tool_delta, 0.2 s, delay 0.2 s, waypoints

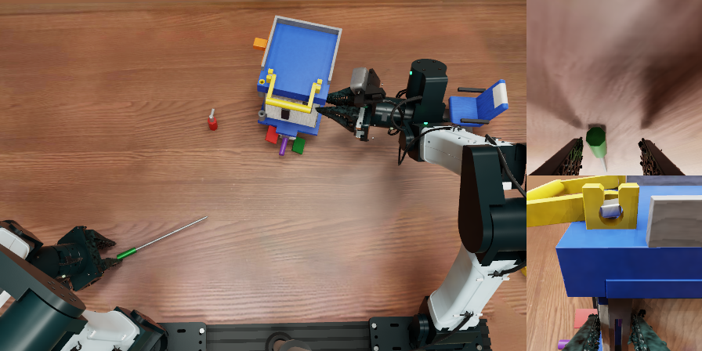R 118 756 403, -96 17 23, 24 -1 97, 17. L -293 881 143, 47 84 25, -45 -1 89, 31. Camera 899, 0 95 33, 100 0 0

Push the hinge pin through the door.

R501499500499500500495 L495489508504498500497
